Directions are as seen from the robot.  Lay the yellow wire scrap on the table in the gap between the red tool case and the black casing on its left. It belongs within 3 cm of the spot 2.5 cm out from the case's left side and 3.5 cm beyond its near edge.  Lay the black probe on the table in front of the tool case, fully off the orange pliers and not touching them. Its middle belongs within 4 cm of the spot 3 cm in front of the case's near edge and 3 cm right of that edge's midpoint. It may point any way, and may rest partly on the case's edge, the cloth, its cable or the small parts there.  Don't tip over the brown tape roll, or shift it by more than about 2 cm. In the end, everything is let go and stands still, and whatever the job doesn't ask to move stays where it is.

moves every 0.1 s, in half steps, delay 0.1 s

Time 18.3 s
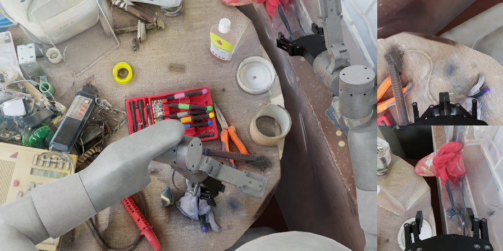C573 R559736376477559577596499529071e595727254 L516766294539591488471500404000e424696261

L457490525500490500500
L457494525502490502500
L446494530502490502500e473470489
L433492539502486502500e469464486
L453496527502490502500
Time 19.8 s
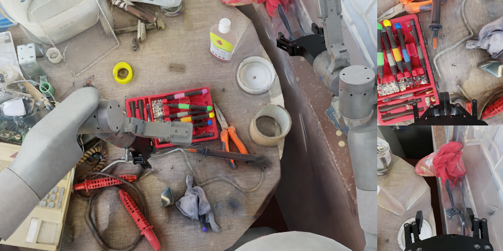C573 R559736376477559577596499529071e595727254 L477765315533594500499500400000e410683253

L430504534499486506500
L455500523502490504500
L461514522502490504500
L459528523500490504500
L461532522500492504500
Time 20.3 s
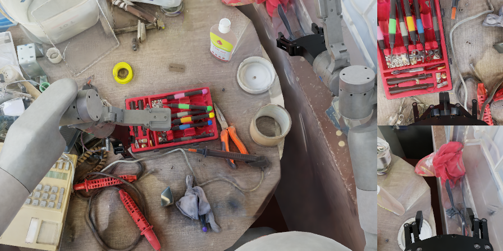C573 R559736376477559577596499529071e595727254 L464767321529596503508500400000e409682253

L470526515500494502500
L485514508
L494518503e503496508
L502522502e505498509
L498522500
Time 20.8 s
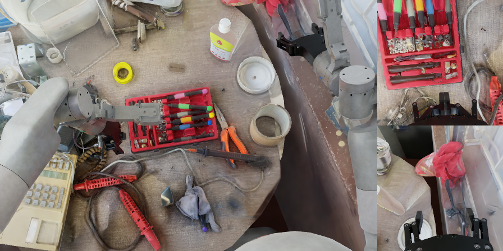C573 R559736376477559577596499529071e595727254 L459773324528596503512500401000e410683254

L500516500
L500516500
L500514500
L500514500
L498516500
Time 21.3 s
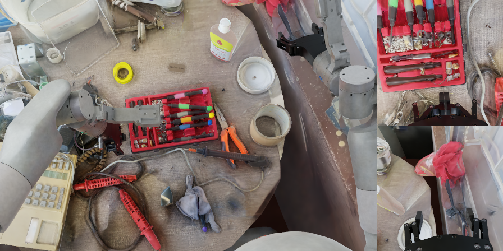C573 R559736376477559577596499529071e595727254 L459777324528596503512500401000e411684254

L500514500
L500508500
hold
hold
hold
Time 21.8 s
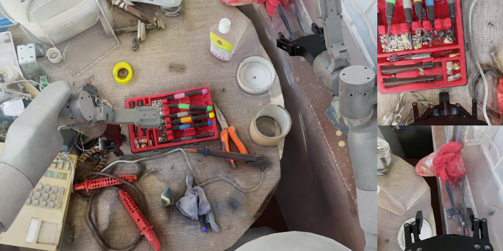C573 R559736376477559577596499529071e595727254 L458778324528596503512500401000e412684255

L502500500500500500508
L502498500500500500508
L500458500500500500507
L502418498500500500505
L522408501502504502500
L547420497502508502500
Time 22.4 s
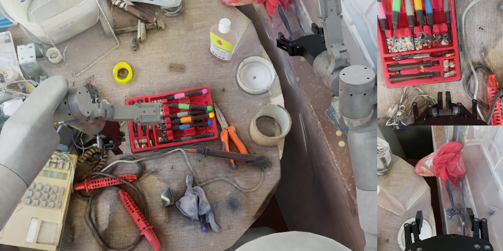C573 R559736376477559577596499529071e595727254 L459769323527596502511499401005e410681254

L565452493502510502500
L571480492502512504500
L566494489500512504500
L564494487500512504500
L568494488502512504500
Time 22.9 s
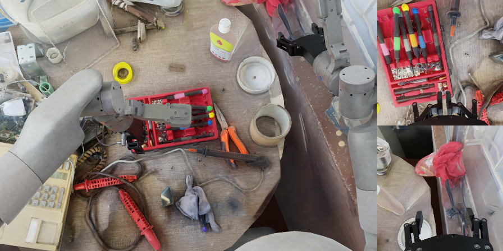C573 R559736376477559577596499529071e595727254 L474761321524597501503500400006e413679260

L566496487500512502500
L564496487500512504500e528488537
L564496487502510504500e530486540
L559494491502512504500
L535496494500508502500
